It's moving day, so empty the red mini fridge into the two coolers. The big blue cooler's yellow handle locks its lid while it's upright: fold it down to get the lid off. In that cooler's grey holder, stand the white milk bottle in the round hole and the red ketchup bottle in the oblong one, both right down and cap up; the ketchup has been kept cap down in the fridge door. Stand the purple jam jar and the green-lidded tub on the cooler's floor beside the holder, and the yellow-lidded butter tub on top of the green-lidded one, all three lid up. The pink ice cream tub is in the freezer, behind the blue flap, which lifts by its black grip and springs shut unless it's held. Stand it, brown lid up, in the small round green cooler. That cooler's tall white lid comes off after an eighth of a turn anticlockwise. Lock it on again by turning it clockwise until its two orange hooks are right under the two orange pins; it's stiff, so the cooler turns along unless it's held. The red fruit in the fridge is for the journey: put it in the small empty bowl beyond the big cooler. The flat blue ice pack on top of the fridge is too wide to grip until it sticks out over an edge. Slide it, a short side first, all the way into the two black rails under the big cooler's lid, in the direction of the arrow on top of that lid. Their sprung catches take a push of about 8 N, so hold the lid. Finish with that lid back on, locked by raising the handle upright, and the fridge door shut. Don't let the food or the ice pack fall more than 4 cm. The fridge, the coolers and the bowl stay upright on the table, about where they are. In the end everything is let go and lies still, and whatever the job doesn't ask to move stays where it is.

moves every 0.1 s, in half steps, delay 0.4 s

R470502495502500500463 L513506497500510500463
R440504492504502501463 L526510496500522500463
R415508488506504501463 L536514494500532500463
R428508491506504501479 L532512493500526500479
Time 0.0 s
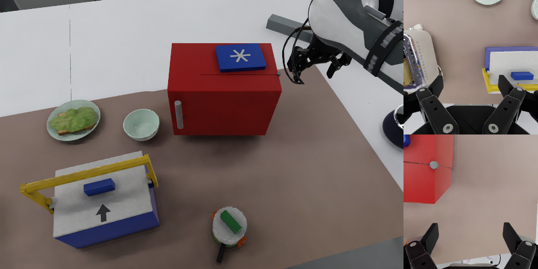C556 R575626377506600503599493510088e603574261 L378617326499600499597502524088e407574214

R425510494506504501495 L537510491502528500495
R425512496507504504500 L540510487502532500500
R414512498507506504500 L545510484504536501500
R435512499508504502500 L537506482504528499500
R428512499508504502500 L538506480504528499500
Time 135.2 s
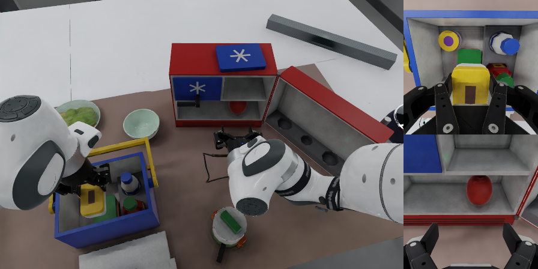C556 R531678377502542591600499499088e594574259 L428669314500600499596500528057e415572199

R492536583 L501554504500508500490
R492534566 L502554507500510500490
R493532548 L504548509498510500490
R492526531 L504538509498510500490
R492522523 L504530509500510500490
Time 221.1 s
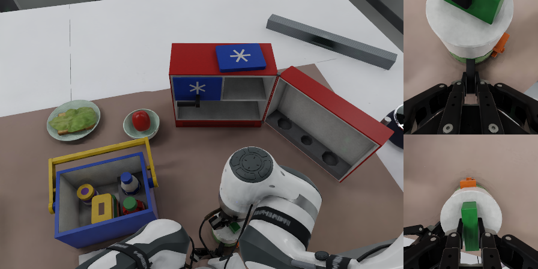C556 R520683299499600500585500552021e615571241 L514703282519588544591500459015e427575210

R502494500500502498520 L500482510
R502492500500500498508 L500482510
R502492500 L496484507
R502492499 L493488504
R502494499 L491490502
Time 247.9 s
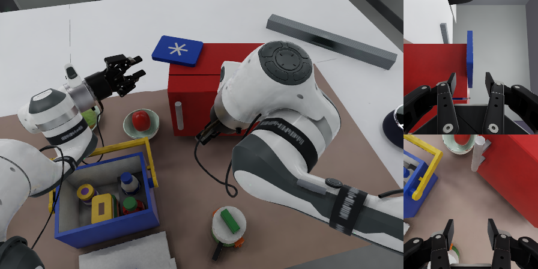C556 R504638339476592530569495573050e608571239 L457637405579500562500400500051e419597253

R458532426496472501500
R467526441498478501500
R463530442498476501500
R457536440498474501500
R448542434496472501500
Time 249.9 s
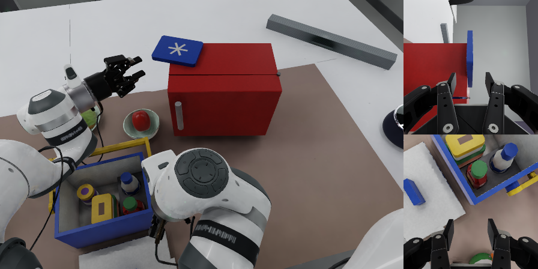C556 R473662296470595512522495597050e598572243 L457636404579500562500400501051e419597252

R449548438495470503500
R458540451495476503500
R455542450495476503500
R451544449495474503500
R446546444495472503500
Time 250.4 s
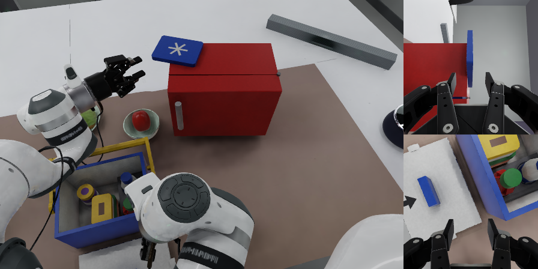C556 R466670286469595507508496600050e593573245 L457636404579500562500400501051e420597252

R452538451495476503500
R455536458495478503500
R461530466495480503500
R464526469497480503500
R468522472497482503500
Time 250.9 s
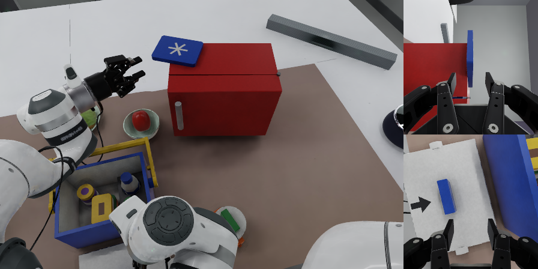C556 R459678276468595501494497600050e587574247 L457637404579501562500400501051e420597252

R471520475498486501500
R475516477498488501500
R476514480498488501500
R477514484497488503500
R479514485497490503500
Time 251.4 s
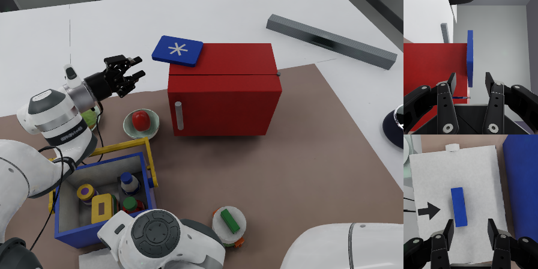C556 R454683270468595498484497599050e582576250 L457637404579501562500400501051e420597252

R479514485497490503500
R482510488498492501500
R484506490498492501500
R487504495498494501500
R489502495498494501500
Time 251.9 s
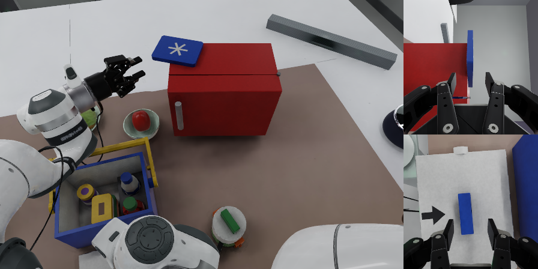C556 R452686267468594496480497598050e579577250 L457637404579501562500400501051e420597252

R491502496
R491502496
R493502496
R494502499
R496502499
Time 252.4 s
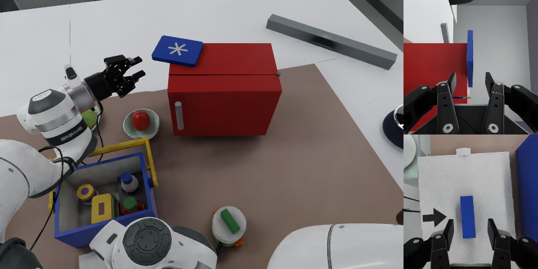C556 R451686267467594495479497598050e578578251 L457637404579501562500400501051e420597252

hold
hold
hold
hold
hold
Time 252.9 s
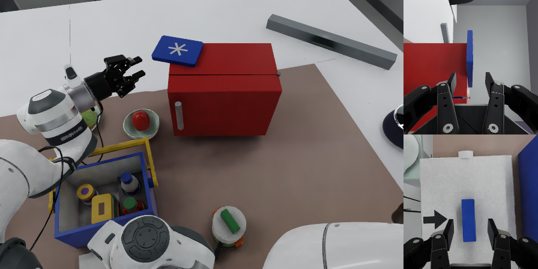C556 R450687266467594494477499597050e577578251 L457636404579501562500400501051e420597252

R497524495497496505500 L509500521500498500500
R492548490493490511500 L521500540500496500500
R494572492496492509500 L531502557500492500500
R501590496499496506500 L539506569502492500500
R505568497 L546508573502492499500
R507540498 L548508575503492497500
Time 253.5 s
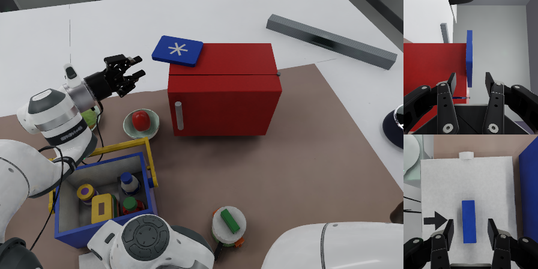C556 R449688265465593491475500597050e576579252 L457636405578501562500400501051e420598253

R507512498 L548506573501494494500
R507496496 L550504572501494494500
R509494496 L534500556501496494500
R509494498 L517500539503496495500
R510494500 L502500525503496495500
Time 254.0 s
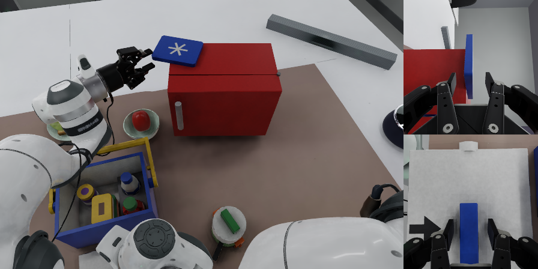C556 R448700265464593489474501596050e570582255 L466636415577503564503400501051e423605258

R512496503 L493500519501496494500
R512498503 L490498514501494494500
R512498501 L488498514501494494500
R508496500502500499460 L491498512501496494460
R504496499502498499460 L496500509501498496460
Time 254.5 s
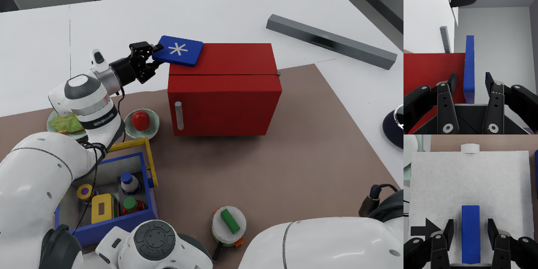C556 R448699265463592489474501596050e571582255 L471637420577503564503400501051e425612263

R502498500500500500460 L499500506502498499460
R500500500500500498467 L500500502502500499466
R500502500500500498477 L502500500502500500482
R500502500500500498477 L502498499502500500486
R500502500500500498477 L500496498501500502486
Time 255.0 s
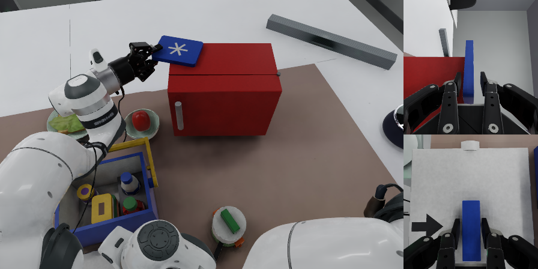C556 R449699265463592490474500596023e572581255 L470637421576501565500400501018e425613263

L500496498501500502486
hold
hold
hold
hold
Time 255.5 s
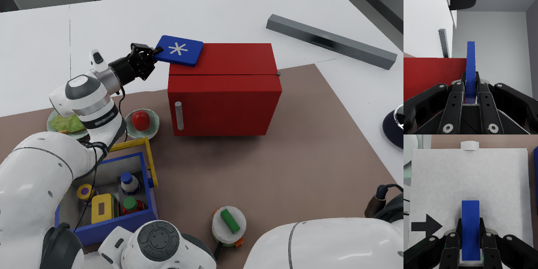C556 R449699265463592490473500596023e572581255 L470637422576500565500400501015e425613264

R501478496 L499486496
R502452492 L495476495
R502424492 L470474478
R497398495 L448474461
R492406498 L448480459
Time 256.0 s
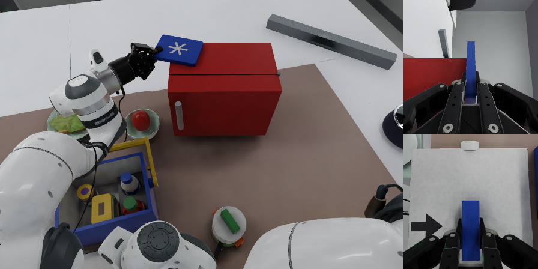C556 R449699265463592490473499596023e573581254 L470637422575500566500400500015e425613264

R489398502499502506490 L437484444
R490396506499502506490 L432488432
R486414505496502507490 L450492436498506500490
R485406504496502507490 L443490429498506500490
R485398501496502507490 L440490424496506499490
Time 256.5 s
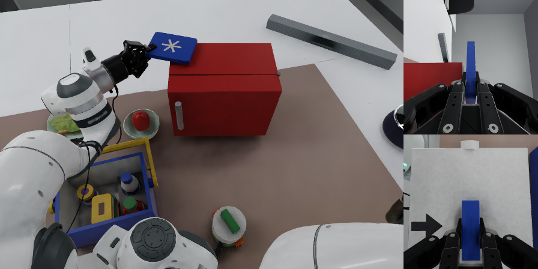C556 R452689264466594491472500596023e577578251 L463633421574500567501400499015e423609262

R484412498496502507490 L455492431497506497490
R484406498494504509490 L449490422497506497490
R486404499494504509490 L447492413
R486412499494504507490 L452492416
R490408508494512507490 L454492402
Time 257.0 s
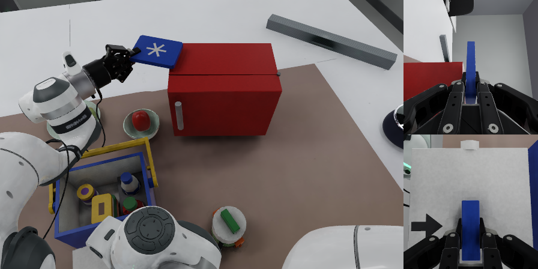C556 R452676266467594492472498596023e583575249 L451633414574500567501400499015e418602257

R494408517494518507490 L456492393498504500490
R497414522496520507490 L464494393
R502430535496526507490 L465494382
R508448545498534508490 L466494377
R509462547499534506490 L469496383
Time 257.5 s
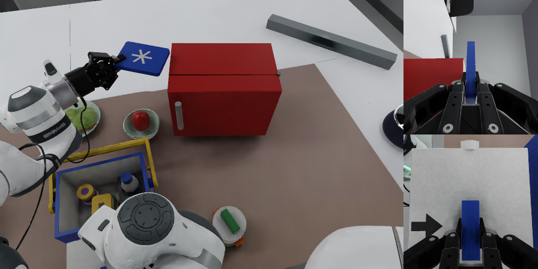C556 R453664268466594493476499597023e587574246 L442633405574500567501400499015e414594250

R512472550501536506490 L468496379
R517478549501538506490 L466496377
R516478545501534506490 L471496382499504498490
R515476547502536509490 L472496378
R516474551502538509490 L475494375
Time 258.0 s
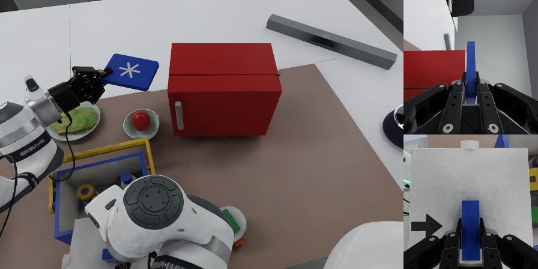C556 R456658276465594498496500600023e591573245 L435633390574501568502400499015e412586239

R513474548504536509490 L479494382499504494490
R513472548504536509490 L478494377499504494490
R513472548503538511490 L479496374499504494490
R510472544503534511490 L484496379499506494490
R510470546503536511490 L487496375501506494490
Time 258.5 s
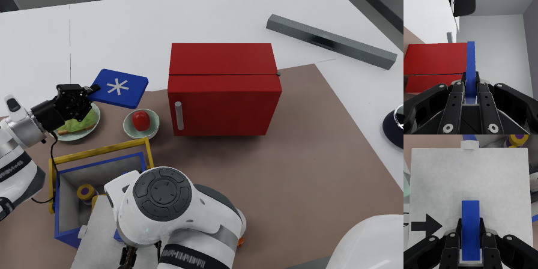C556 R461659285468594506519500598023e592573245 L428635375573502568503400500015e409579228

R511468546503536511490 L488498372501504494490
R509468541504534509490 L490496380499504494490
R510468544504534509490 L493498375500504492490
R514468545502536509490 L496496371500506492490
R513470540502534507490 L501496379502506492490
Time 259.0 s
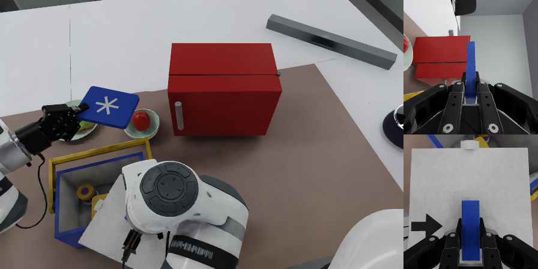C556 R465658294470594515542499591023e594572244 L424637360573503568504400500015e406575216

R516464543502538507490 L505490404502506492490
R515460547502544507490 L509484430502504492490
R516454551502548507490 L510482451502506492490
R513450555502550507490 L509484463502506492490
R510446554502550507490 L508486469501506494490
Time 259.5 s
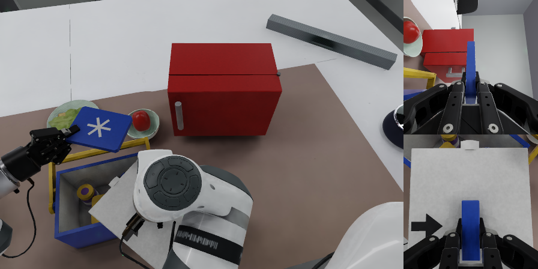C556 R469658302474594523562498578023e594572245 L421640344573503569504400501015e405573205

R506442551502552507490 L508486469501506494490
R503442548502552509490 L507486473499504494490
R499444547502550509490 L505488479
R495444546500550508490 L503490486
R491444545501550506490 L504494493
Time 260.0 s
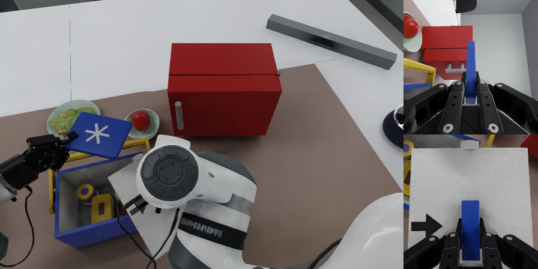C556 R476654313484594532585496553023e595572245 L422640341573502568502400500015e404573201

R486442542501550506490
R482440541500548508490 L501500504
R479436536500548508490 L501502506
R477432534500548508490 L501502506
R476428529500548508490 L501502506
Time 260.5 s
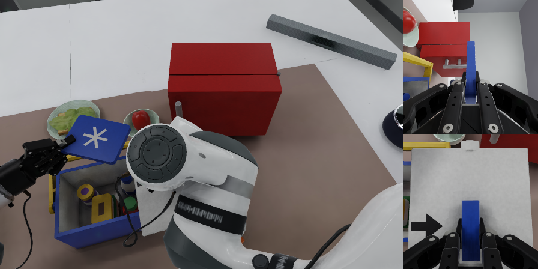C556 R483646321497593538598496519023e594572246 L422638338574500567500400499015e404572198

R475428527498546508490 L501502506
R471444520498532508490 L499502506
R464464514499516506490 L512502503
R461482507499504506490 L522502501
R463492501 L529502499
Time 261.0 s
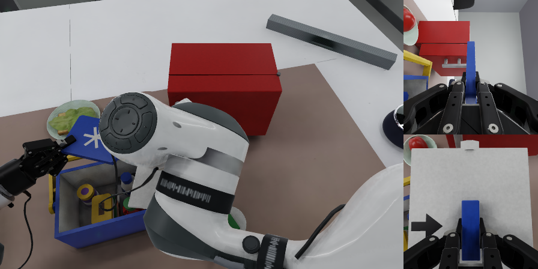C556 R487635326509592539599497484023e590574250 L422638337574500567499400500015e404572198

R465492500497498505490 L523502499
R467490498497496505490 L521500497
R471490499 L519498496
R482494500 L520496495
R490498500 L522496493502494499490
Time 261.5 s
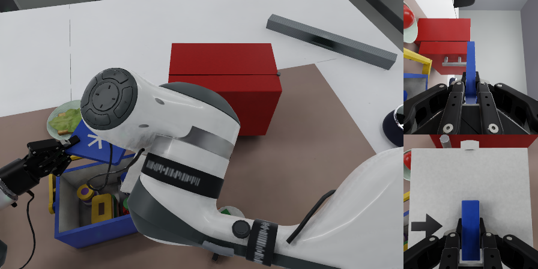C556 R486632328511592538597498476023e587575253 L425638337575501566500400501015e404572198

L522494493502494499490
L518494492502494499490
R503502497 L514494495502494499490
R503500497 L507494496504492499490
R503500497 L503496497504492499490
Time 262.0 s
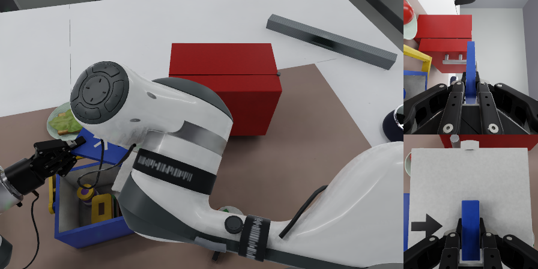C556 R482630328509592537597500477023e585576255 L429639337576501565500400502015e404572198

R503500497 L503496497504492499490
R503500497 L503496497504494499490
R503500497 L503496497504496501490
R505500497 L501498496
R504500499
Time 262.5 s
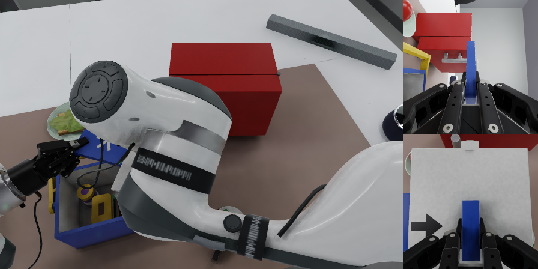C556 R482630328509592537597500477023e585576255 L430638337576501566500400502015e404572197

R504500499 L496500499
R504500499 L496500501
R504498499 L495500503
R504498499
R504498499
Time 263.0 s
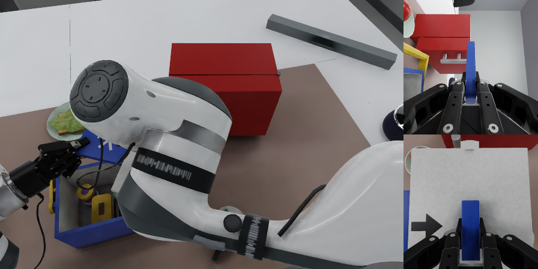C556 R482631328509593537597500477023e585576255 L431638336574500567500400500015e405572195

R504498499
hold
hold
hold
R502502499
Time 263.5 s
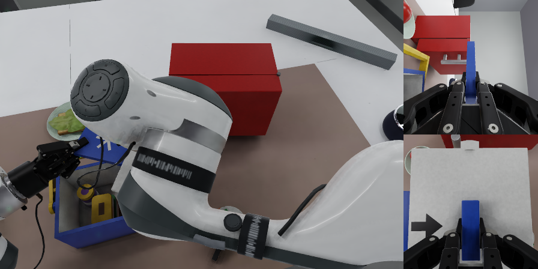C556 R482630328509593537597500477023e585576255 L430638336574500567500400500015e405572195

R502504499
R502504500
hold
hold
hold
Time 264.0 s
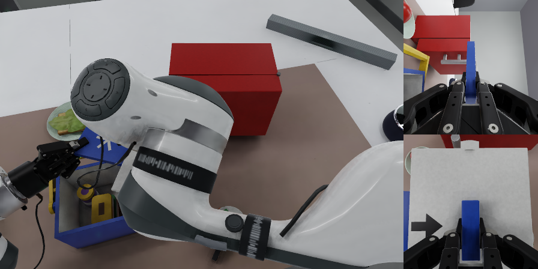C556 R482630328509593537597500477023e585575255 L430638336574500567500400500015e405572195

hold
hold
L500504502
L503506495497496497490
L509508488495494495490
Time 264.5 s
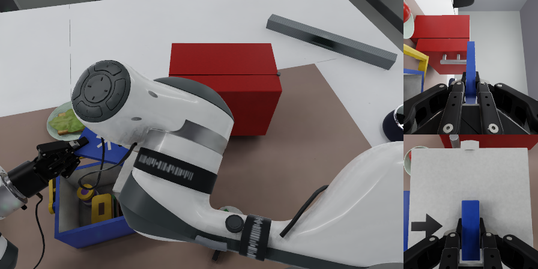C556 R482631328509593537597500477023e586575254 L430638336574500567500400500015e405572195

L507508487495494495490
L507508487495494497490
L503504488497494497490
L500500490
L500498490
L500498490
L503492488
L505484489
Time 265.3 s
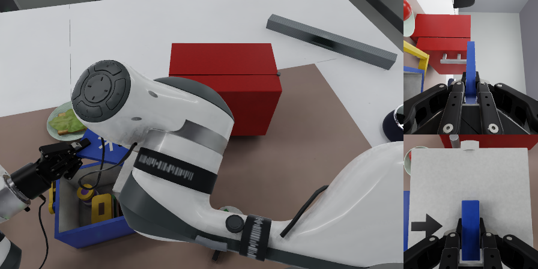C556 R482631328509593537597500477023e586575254 L431639336574499568498400501015e405572195

L504478491
L503476495
L512482495
L522490493
L529496491
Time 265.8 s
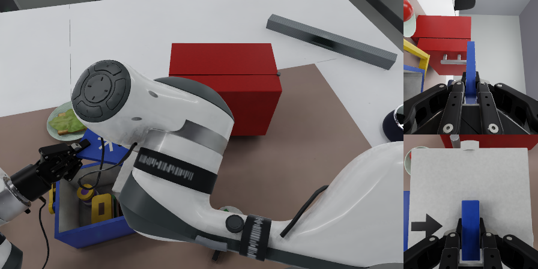C556 R482630328509593537597500477023e586575254 L431638335572500569498400501015e405572193

L533498490
L536498488498500500490
L536498488
L540496487501500504490
L551496484
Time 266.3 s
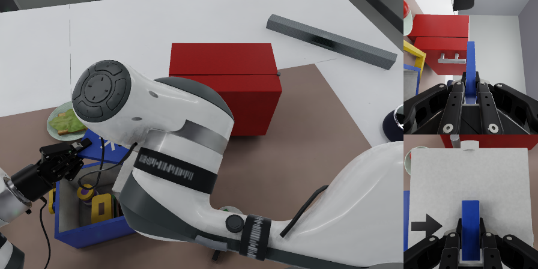C556 R482631328509593537597500477023e586575254 L434636334572500569498400501015e405572190

R497496497 L564494481503504505490
R493496494 L577496478503506503490
R489496493 L584496477503508503490
R489498493 L581496479503508503490
R491500496 L568498482503506503490
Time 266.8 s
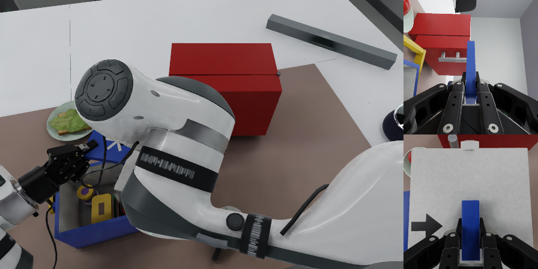C556 R483631329509593537597499477023e586575254 L438637333570501571499400503015e406572188

R490498498 L555496485503506503490
R492500498 L551496484503506503490
R494500501 L545496486503506503490
R497500503 L540498487503504503490
R499500504 L536498488
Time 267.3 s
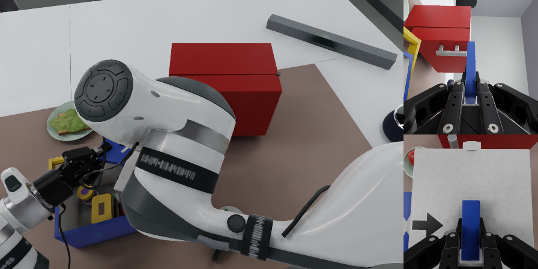C556 R483631328509593537597499477023e586575254 L448637331571501571499400503015e407573185

R501500504 L535498490
R501500504 L533498490
R501500504 L531498489503504503490
R501500504 L525498490503504503490
R501500504 L520498493503504503490
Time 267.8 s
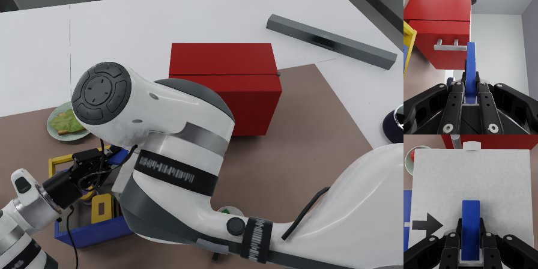C556 R482630327508593537598500478023e586575254 L452636330571501570499400503015e407573185

L518498492
L516498492
L516498492
L516498494
L514498493
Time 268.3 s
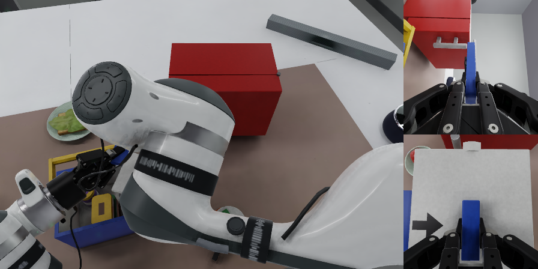C556 R482630327508593537598500478023e586575254 L454636330571501570499400503015e407573184

L512498495
L507498496
L503498497
L503498497
L503498497
hold
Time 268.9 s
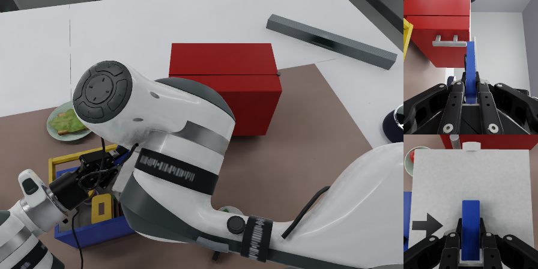C556 R482630328508593537597500478023e586575254 L456636329572502569500400502015e407573184

hold
hold
R496502501 L500500498500500500522
R496502501 L500500498500500500522
R496502501 L500500498500500500522
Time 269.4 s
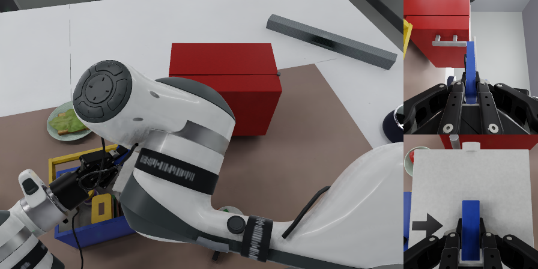C556 R483630328509593537597500477023e586575254 L456636329572501569500400502015e407573184

L496502499500500500513
R500496498 L482510506
R505492495 L479510511
R506492493 L480508514
R508492494 L483508512
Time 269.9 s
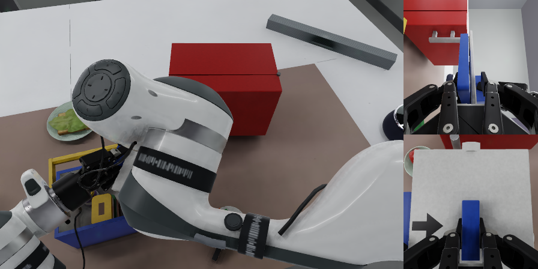C556 R482631328509593536597500477023e585576255 L459635327574500568500400500037e407573183

R507494496 L489508510
R509494496 L496508507
R509494498 L501508506
R509496498 L487508521
R509498498 L470506538
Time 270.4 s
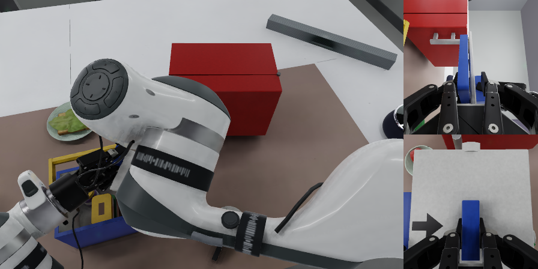C556 R481631328508593536597500477023e585576255 L456635328572500569500400500037e407573183

R509502498 L458504556
R509504498 L451502568
R508506500 L467482558
R506504499 L486462542
R504502501 L520464521494502499500
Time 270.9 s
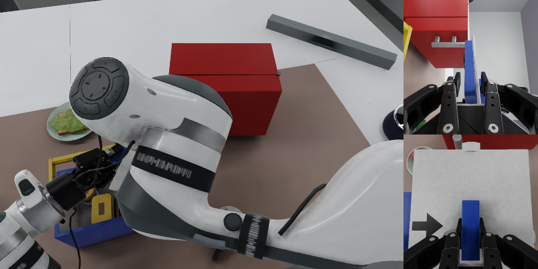C556 R481630328508593537597501477023e585576255 L452636330572500570501400500037e407573185

L542472504
L559486494494502499500
L569490488494500499500
L571488486
R495498503 L572486482
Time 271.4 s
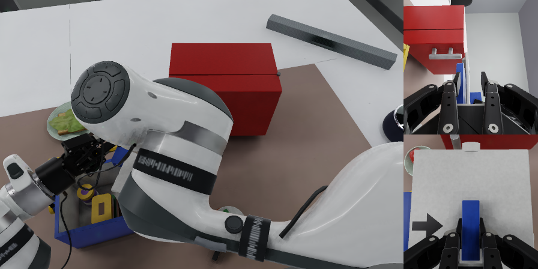C556 R482631327509593537597500477023e586575254 L449632337572500569501400499037e407572190

R495498505 L560484484
R493498502 L551484484
R493498502 L545484484
R491500502 L545486484
R493500502 L539486485
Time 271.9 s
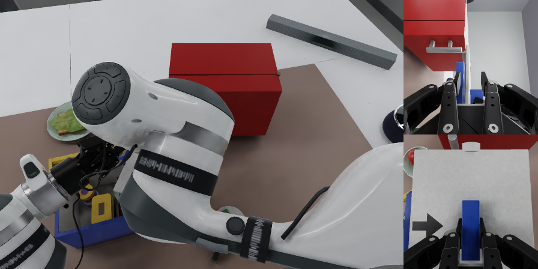C556 R483631327510592537597499477023e586575254 L458633336573502569501400502037e408572189

R493500502 L539486485
R494500501 L537486484
R494500501 L539488485
R496500499 L541488483
L539488483
